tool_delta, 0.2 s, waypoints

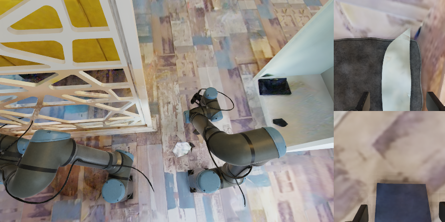R 291 1196 434, 0 100 0, 57 0 82, 88. L -883 1135 130, -26 96 -10, -35 0 93, 75. Camera 1210, 3 94 35, 100 -4 0

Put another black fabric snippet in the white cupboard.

R499499504500500500500 L500500500500500500501
